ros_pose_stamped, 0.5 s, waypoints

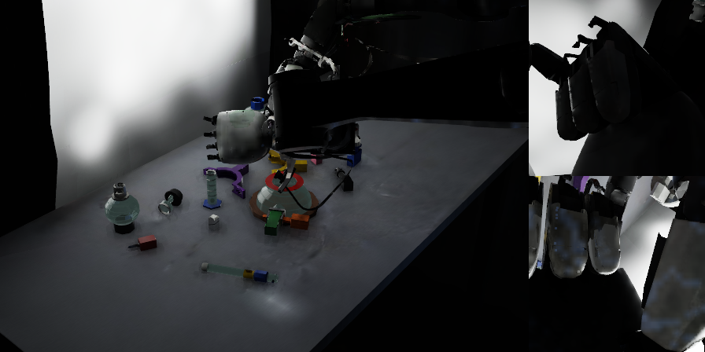R 494 14 172, -6 100 -5, -38 2 92, 28, tips 44 100 68, 46 46 74, 27 74 5, 40 74 -9, 51 73 -27. L 534 86 163, 74 -65 17, 66 74 -9, 14, tips 36 -92 67, 35 -52 68, 12 -75 5, 24 -76 -10, 38 -77 -26. Camera -248 942 737, 56 -66 -51, -76 -65 0
right_pose: {position: {x: 0.4936, y: 0.0143, z: 0.1724}, orientation: {x: -0.160, y: 0.705, z: 0.681, w: 0.113}}
right_gripper: {position: 0.0284}
right_thumb: {thumb_x: 0.0436, thumb_y: 0.1003, thumb_z: 0.0682}
right_index: {index_x: 0.0456, index_y: 0.0456, index_z: 0.0738}
right_middle: {middle_x: 0.0268, middle_y: 0.0744, middle_z: 0.0045}
right_ring: {ring_x: 0.0403, ring_y: 0.0743, ring_z: -0.0089}
right_little: {little_x: 0.0513, little_y: 0.0729, little_z: -0.0271}
left_pose: {position: {x: 0.5343, y: 0.0861, z: 0.1627}, orientation: {x: 0.198, y: 0.613, z: -0.299, w: 0.704}}
left_gripper: {position: 0.0138}
left_thumb: {thumb_x: 0.0360, thumb_y: -0.0925, thumb_z: 0.0670}
left_index: {index_x: 0.0346, index_y: -0.0515, index_z: 0.0685}
left_middle: {middle_x: 0.0123, middle_y: -0.0746, middle_z: 0.0049}
left_ring: {ring_x: 0.0242, ring_y: -0.0764, ring_z: -0.0097}
left_little: {little_x: 0.0379, little_y: -0.0775, little_z: -0.0259}

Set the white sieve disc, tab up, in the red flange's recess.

right_pose: {position: {x: 0.5110, y: 0.0139, z: 0.1593}, orientation: {x: 0.118, y: 0.676, z: 0.710, w: 0.155}}
right_gripper: {position: 0.0253}
right_thumb: {thumb_x: 0.0436, thumb_y: 0.1004, thumb_z: 0.0682}
right_index: {index_x: 0.0456, index_y: 0.0453, index_z: 0.0739}
left_pose: {position: {x: 0.5342, y: 0.0861, z: 0.1627}, orientation: {x: 0.199, y: 0.613, z: -0.299, w: 0.704}}
left_gripper: {position: 0.0000}
left_thumb: {thumb_x: 0.0359, thumb_y: -0.0929, thumb_z: 0.0671}
